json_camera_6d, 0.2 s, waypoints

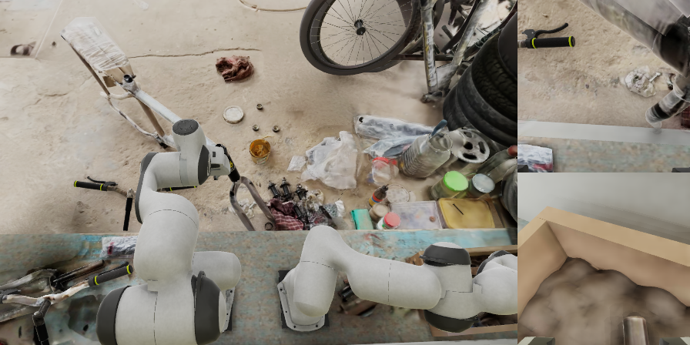R 998 439 1065, 40 75 53, -83 55 -15, 55. L -195 18 1057, 0 50 87, 100 -6 3, 78. Camera 1390, 2 -48 -88
{"right": {"position": [0.998, 0.439, 1.065], "rotation": [0.397, 0.378, -0.837, -0.826, 0.545, -0.146], "gripper": 0.055}, "left": {"position": [-0.195, 0.018, 1.057], "rotation": [-0.065, -0.864, 0.500, 0.998, -0.057, 0.031], "gripper": 0.078}}

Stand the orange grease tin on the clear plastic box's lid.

{"right": {"position": [0.973, 0.386, 1.010], "rotation": [0.426, 0.391, -0.816, -0.828, 0.533, -0.177], "gripper": 0.054}, "left": {"position": [-0.195, 0.018, 1.057], "rotation": [-0.065, -0.864, 0.500, 0.998, -0.057, 0.031], "gripper": 0.078}}
